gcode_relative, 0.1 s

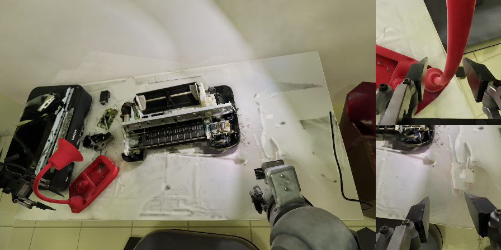R 268 -251 219, 42 14 -90, 32 -95 0, 44. L 183 383 150, -25 -53 -81, -95 30 10, 43. Camera 146 -221 857, 39 26 -89, 11 -97 -23

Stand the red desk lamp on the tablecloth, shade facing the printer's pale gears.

T1 G91 G1 X0.0 Y0.0 Z0.0 A0.0 B0.0 C0.0 S45.1
T2 G91 G1 X-1.1 Y-0.1 Z0.0 A0.0 B0.0 C0.0 S45.3
